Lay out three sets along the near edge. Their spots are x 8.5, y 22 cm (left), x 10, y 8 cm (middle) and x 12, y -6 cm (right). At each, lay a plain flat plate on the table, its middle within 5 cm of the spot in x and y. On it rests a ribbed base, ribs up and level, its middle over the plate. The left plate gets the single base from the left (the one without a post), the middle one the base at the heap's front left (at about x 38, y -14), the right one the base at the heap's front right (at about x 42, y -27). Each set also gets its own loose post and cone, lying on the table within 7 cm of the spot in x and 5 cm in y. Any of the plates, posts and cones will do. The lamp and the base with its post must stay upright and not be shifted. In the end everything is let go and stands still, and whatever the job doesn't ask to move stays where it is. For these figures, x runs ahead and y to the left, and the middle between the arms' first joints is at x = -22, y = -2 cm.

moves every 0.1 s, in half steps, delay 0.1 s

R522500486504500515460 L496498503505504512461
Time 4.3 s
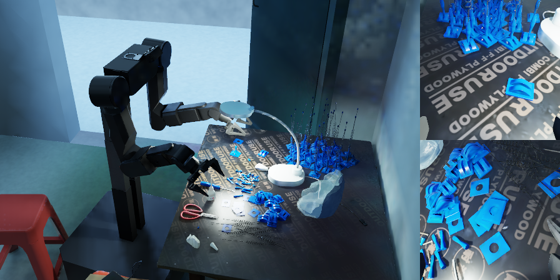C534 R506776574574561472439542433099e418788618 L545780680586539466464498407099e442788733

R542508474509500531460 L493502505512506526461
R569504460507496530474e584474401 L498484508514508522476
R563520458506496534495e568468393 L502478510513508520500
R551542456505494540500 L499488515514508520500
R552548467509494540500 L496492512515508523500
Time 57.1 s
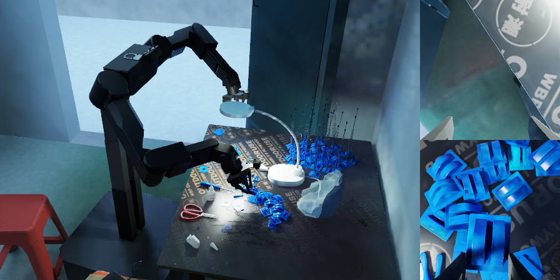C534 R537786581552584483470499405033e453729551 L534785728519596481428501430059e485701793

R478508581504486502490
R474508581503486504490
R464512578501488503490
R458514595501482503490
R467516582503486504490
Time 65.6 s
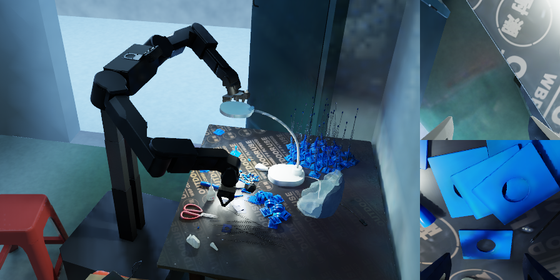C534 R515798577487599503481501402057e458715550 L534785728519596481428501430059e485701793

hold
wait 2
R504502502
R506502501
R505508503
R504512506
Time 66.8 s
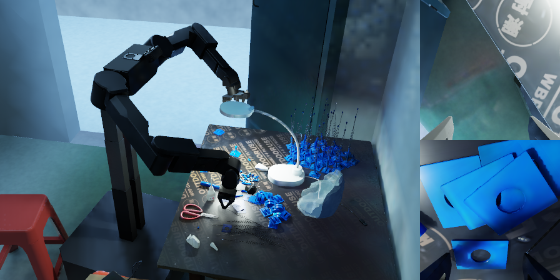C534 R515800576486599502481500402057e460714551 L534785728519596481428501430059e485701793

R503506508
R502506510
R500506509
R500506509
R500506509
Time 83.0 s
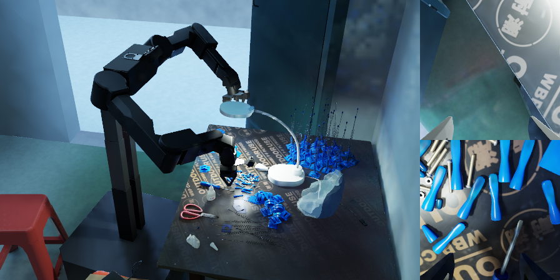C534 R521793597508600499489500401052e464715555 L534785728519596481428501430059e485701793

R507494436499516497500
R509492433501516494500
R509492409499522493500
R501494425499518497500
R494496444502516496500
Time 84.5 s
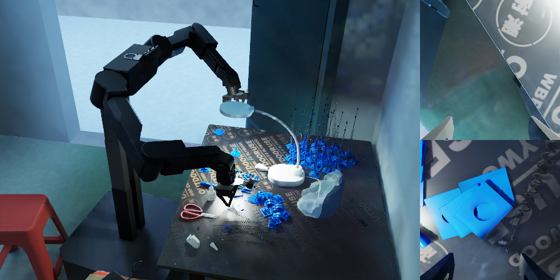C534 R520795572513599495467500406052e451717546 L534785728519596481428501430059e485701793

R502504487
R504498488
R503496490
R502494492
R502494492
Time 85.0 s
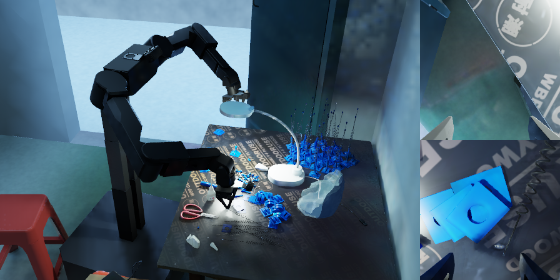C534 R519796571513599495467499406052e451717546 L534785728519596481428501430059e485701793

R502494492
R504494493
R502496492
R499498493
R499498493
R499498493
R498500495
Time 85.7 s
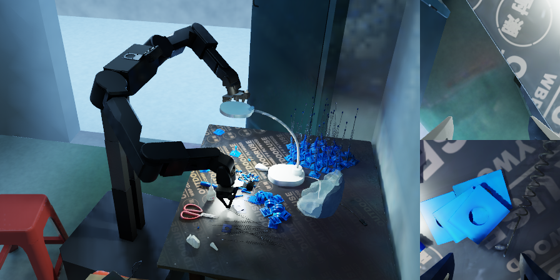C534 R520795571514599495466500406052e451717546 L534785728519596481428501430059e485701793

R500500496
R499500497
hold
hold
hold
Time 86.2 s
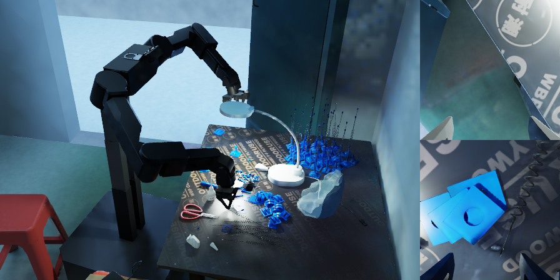C534 R520795570514599495466500406052e450717545 L534785728519596481428501430059e485701793

hold
R502502501500500500460
R503504499500500500460
R504510497500500500468
R506516496500500500489
R505518498
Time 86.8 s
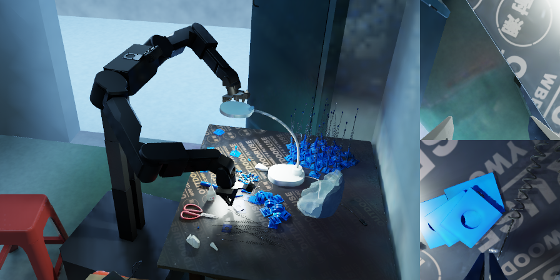C534 R520797569514599495466500406001e450718545 L534785728519596481428501430059e485701793

R505516503500500500505
R509512500502500501505
R511508496502500501505
R513504486500500500505
R516502486500498500505
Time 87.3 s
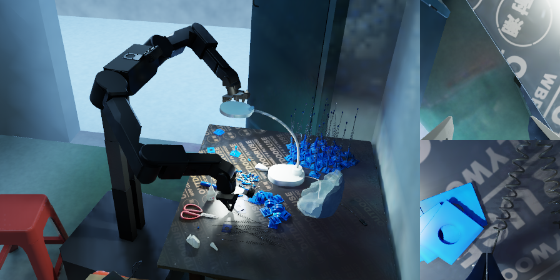C534 R521799565514599495465500406001e450719546 L534785728519596481428501430059e485701793

R511498478500500500505
R504498473500502500505
R498500472500500500505
R492500467500502500505
R489498463497504501505
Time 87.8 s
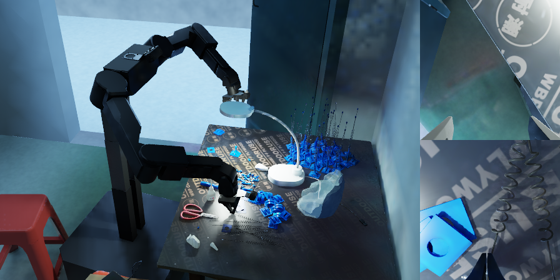C534 R522800561514599496467501406001e449718545 L534785728519596481428501430059e485701793

R489498468497504501505
R495498482500500500505
R495500487500500500505
R499498488500502500505
R499496493499502502505
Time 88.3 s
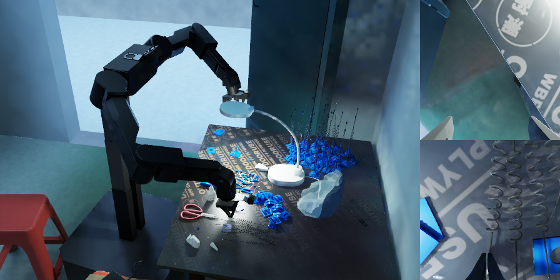C534 R520800556514599496466501406001e447718543 L534785728519596481428501430059e485701793

R503488499498500499504
R504484506
R505470512500500500505
R509456513500498500505
R531452518497508492500
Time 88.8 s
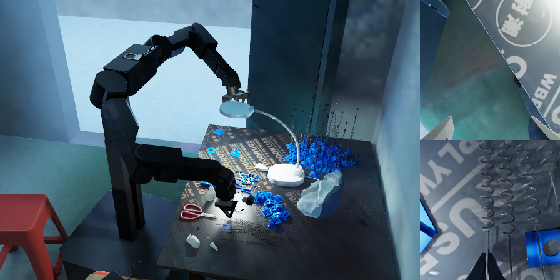C534 R520797556512599495464500407001e447717544 L534785728519596481428501430059e485701793

R543462517494522486500
R553476533495524484500e531524524
R561484552497522483500e541532534
R565494559499522484500
R553504546496524489500
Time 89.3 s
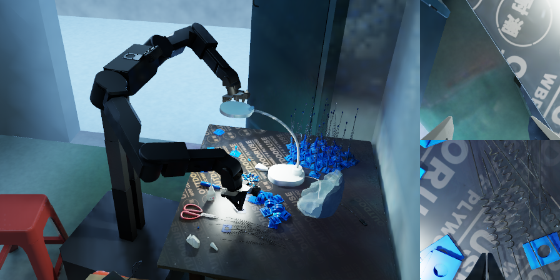C534 R530789556523596481441499420001e453719548 L534785728519596481428501430059e485701793

R553500533495528488500
R555500534493526488500
R556506536492526489500
R556508536491528491500
R554508535491526491500
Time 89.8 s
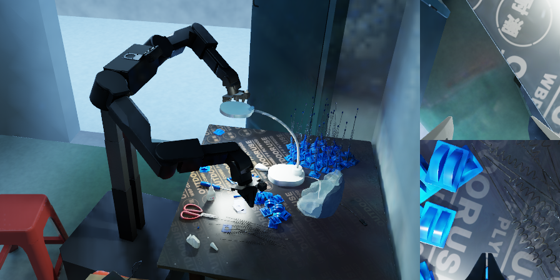C534 R542788559526590465420499439001e464725559 L534785728519596481428501430059e485701793

R549510533493524492500
R532512525497518496500
R525514521496514498500
R522510515495514497500
R521514526498512499500
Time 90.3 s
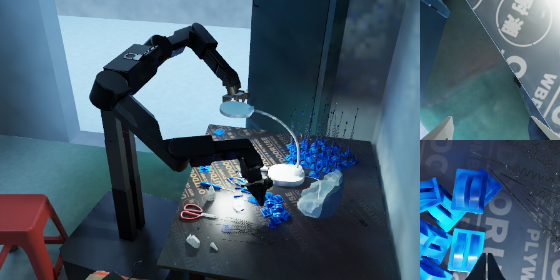C534 R550790561524586454411500454001e473729571 L534785728519596481428501430059e485701793

R520514528498508499500
R517512524498508499500
R513508520498506499500
R508512520
R508514520
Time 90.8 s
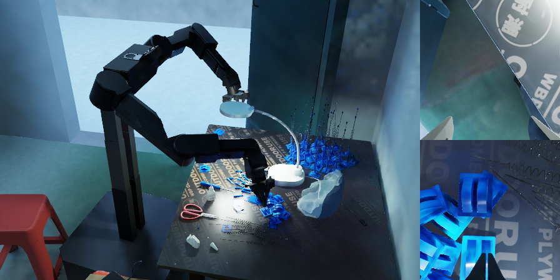C534 R553791562521584450408500461001e477731578 L534785728519596481428501430059e485701793

R506514519
R507508521
R508502524
R510500525
R510500525
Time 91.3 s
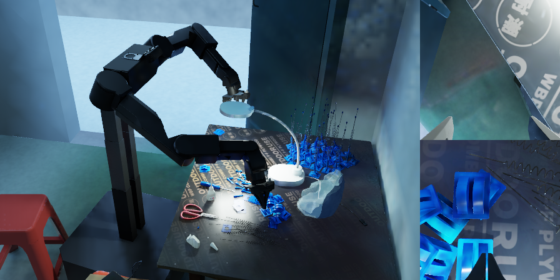C534 R553793561521584450408500461001e477732578 L534785728519596481428501430059e485701793

R506500519
R503500508
hold
hold
R503500504502504501533
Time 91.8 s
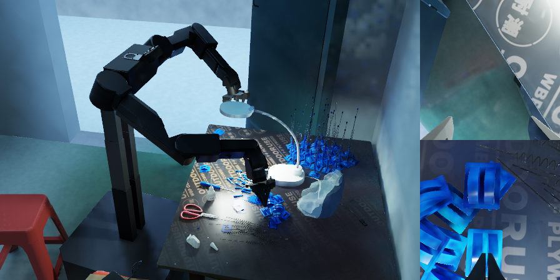C534 R553793564522584451408500460001e478732580 L534785728519596481428501430059e485701793

R505500504502508501533
R506500505500506500520
R503504504
R500508496
R501510494
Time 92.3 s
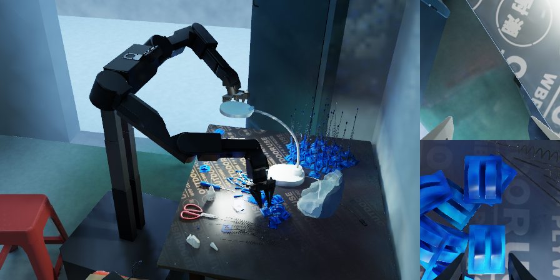C534 R554795564520584450407500463034e479732582 L534785728519596481428501430059e485701793

R501506498
R500508500
R500510500
R498512499
R497512501
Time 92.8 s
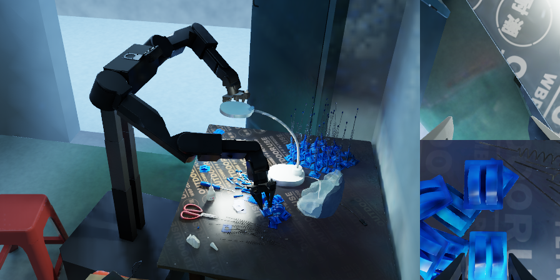C534 R554796564520584450407500463034e479732583 L534785728519596481428501430059e485701793

R497510501
R497508501
R499504502
R499504502
R498502504
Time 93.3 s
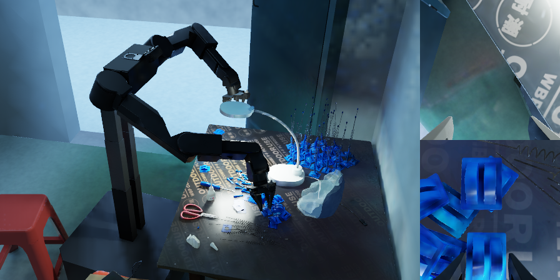C534 R554797564520584450407500463034e479733584 L534785728519596481428501430059e485701793

hold
hold
R500500500500500500482
R500500500500500500482
R502500501501500498491
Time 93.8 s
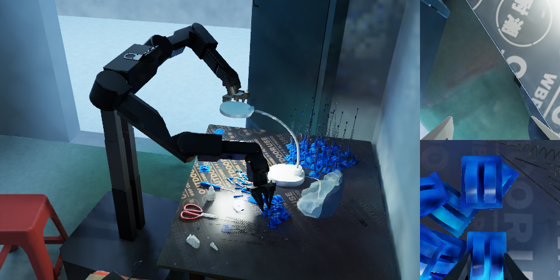C534 R554797564520584450407500463023e479733584 L534785728519596481428501430059e485701793

R502500501500500500494
R498500499502500501494
R500498500500500500494
R501498498500500500504
hold
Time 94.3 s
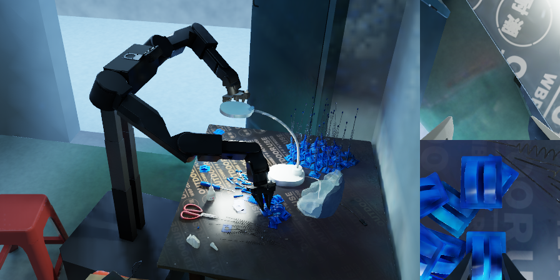C534 R554797564520584450407500464023e479733584 L534785728519596481428501430059e485701793

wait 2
R502494501
R500492500
R501490498
R503486495
R503488490498484499500
R505492489498468499500
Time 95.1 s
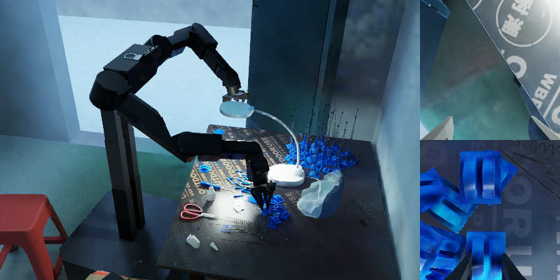C534 R555797567521586453408500460023e478732581 L534785728519596481428501430059e485701793

R502490474495462497500
R494492468494466499500
R494496477494464499500
R497498487494462499500
R494500486496464500500
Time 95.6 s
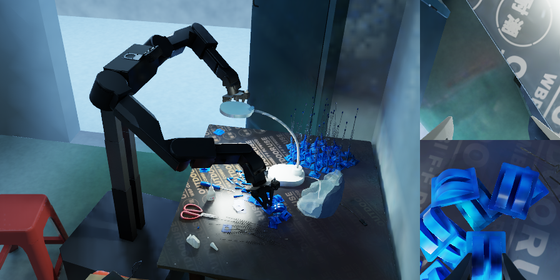C534 R557795565537585463427502432023e472731570 L534785728519596481428501430059e485701793

R491502482496466500500
R492500476496466500500
R491500478496466500500
R491500478494482499500e477502475
R489504481496496500500
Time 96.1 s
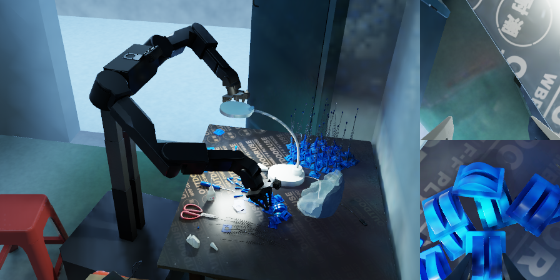C534 R557795563547584473450500414023e466729563 L534785728519596481428501430059e485701793

R494508495
R495508496
R497502492
R497500492
R497500492
R497500492
R497500492
R495502491
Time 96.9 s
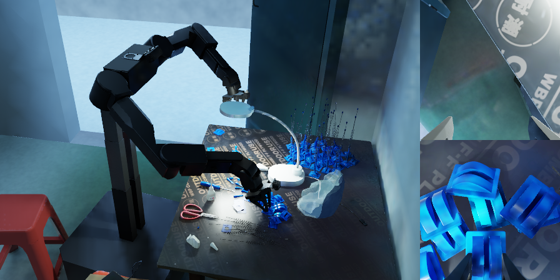C534 R556796563547584473450500413023e465730562 L534785728519596481428501430059e485701793

R495502491
R497500492
R499498493
R500498496
R500498496
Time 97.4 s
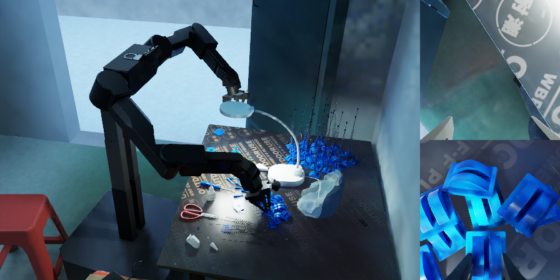C534 R556796562546585473450500414023e465730562 L534785728519596481428501430059e485701793

hold
hold
hold
hold
R503500499
R504500497
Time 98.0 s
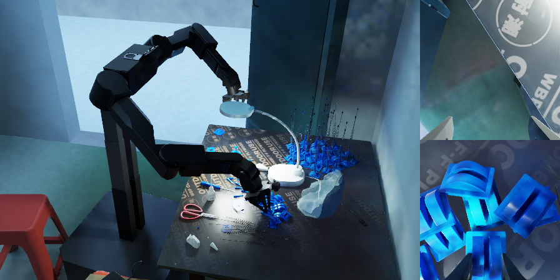C534 R556796562546584473450500413023e465730561 L534785728519596481428501430059e485701793

R503502499
R501504498
R501506498
R502506501
R500506500
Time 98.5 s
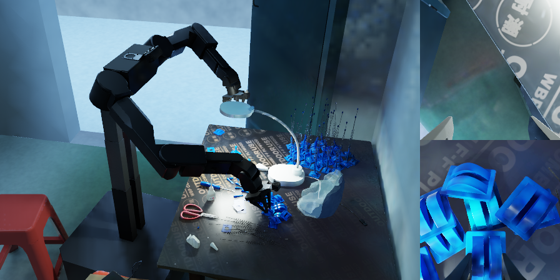C534 R556796561547584473450500413023e465730561 L534785728519596481428501430059e485701793

R501506503
R500506504
R500506504
R502506505
R500506504
R499504502
hold
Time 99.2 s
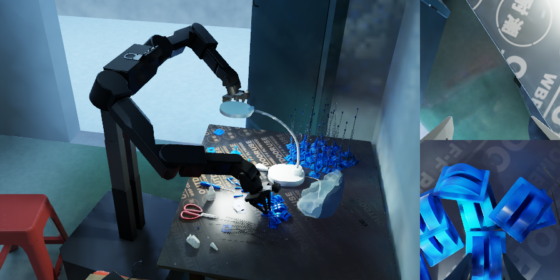C534 R556797561546584473449500414023e465730561 L534785728519596481428501430059e485701793

hold
hold
R499500502500500500514
R500500500500500500510
R501500503500500500506
R500498500
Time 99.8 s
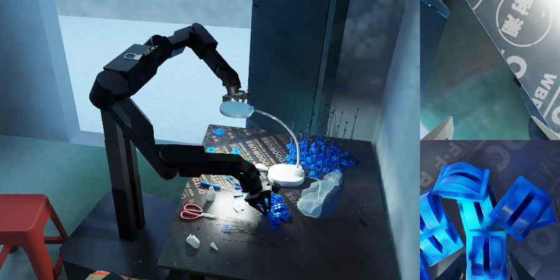C534 R556797561546584473449500414032e465730561 L534785728519596481428501430059e485701793

R501492503
R501488503
R504472502
R505458504
R479456498501490503500
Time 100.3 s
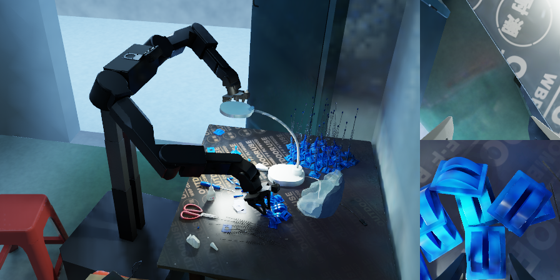C534 R555797563544586474449500414032e463729559 L534785728519596481428501430059e485701793

R452454479502486505500
R441462462500488504500
R435478470501486507500
R436484491503482508500
R438486490501484507500
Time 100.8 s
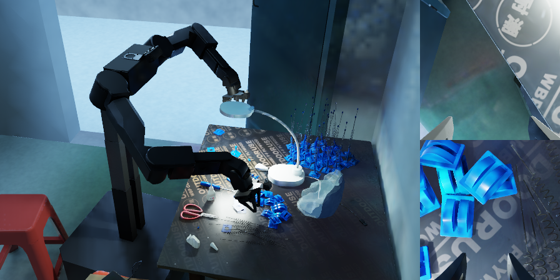C534 R542789557542589481458501409032e452724549 L534785728519596481428501430059e485701793

R434492481503486508500
R428496483502484510500
R430498479500486509500
R441504484501488507500e448494474
R452508490501490507500e460500482
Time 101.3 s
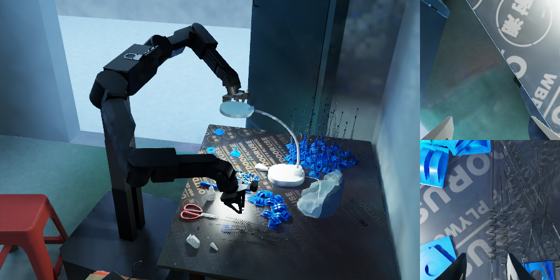C534 R527788552538592488469500405032e440720541 L534785728519596481428501430059e485701793

R461512494502492505500
R470502489500494504500
R474498489
R478500491499496502500
R478504496
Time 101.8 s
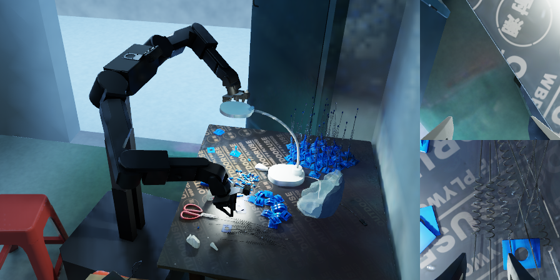C534 R521790551535593491474500403032e434720538 L534785728519596481428501430059e485701793

R478506494500498504500
R482504496
R490508497
R491512496
R490512497
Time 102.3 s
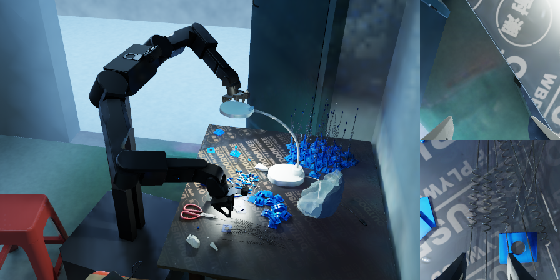C534 R519790551534594492475500403032e432720538 L534785728519596481428501430059e485701793

R493508496
R495502497
R495502497
R495502497
R495502497
R495502497
R495502496
R495502496
R497500496
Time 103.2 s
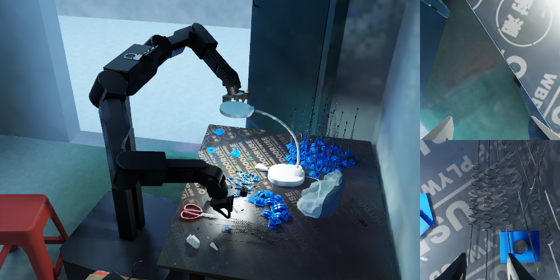C534 R518791551534594491475500403032e432720538 L534785728519596481428501430059e485701793

hold
hold
hold
R500508500504500511480
R500514504506502519480
R506514501504504515490
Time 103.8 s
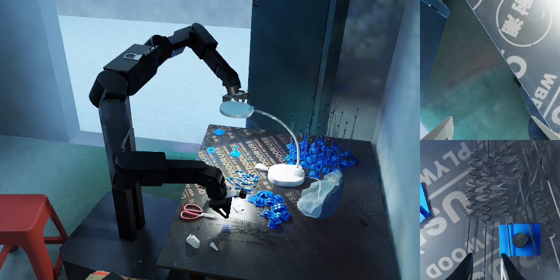C534 R514794549525597493474500403011e433720538 L534785728519596481428501430059e485701793

R521504512504500511500
R519508520505498512500
R517508515503500508500
R515508510
R514506512
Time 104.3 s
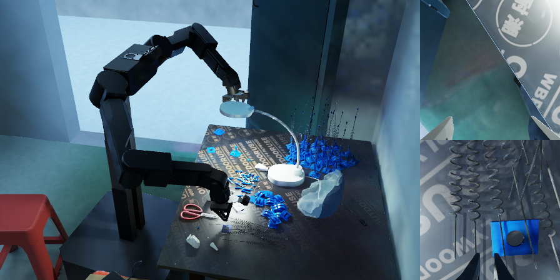C534 R515796549516598494472499404011e437720539 L534785728519596481428501430059e485701793

R515504514
R514504518
R512502517
R512502517
R512502517
R512502517
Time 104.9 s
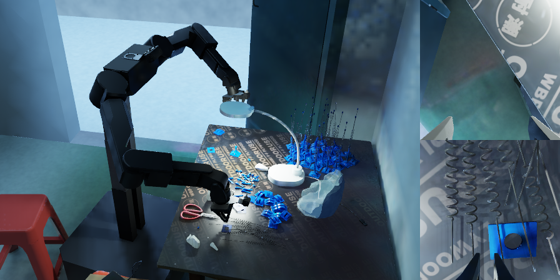C534 R516797549517598494472499404011e437720540 L534785728519596481428501430059e485701793

R509502513
R505500504
hold
hold
hold
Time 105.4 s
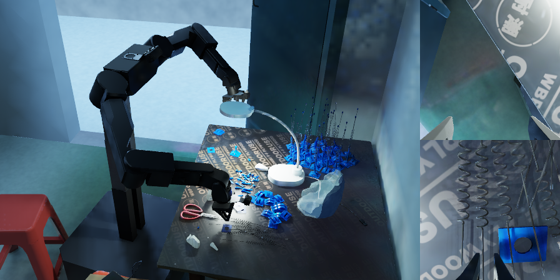C534 R517797551517598495473500404011e439721540 L534785728519596481428501430059e485701793

hold
R505500504
R506500505
R506504505
R502506501
R499508497
R498512499
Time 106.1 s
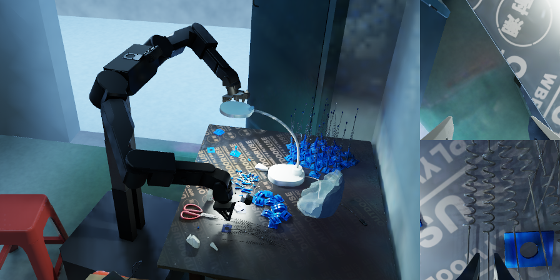C534 R518798551517598495473500404011e439721541 L534785728519596481428501430059e485701793

R498512499
R497512501
R497508501
R496506500
R496506503
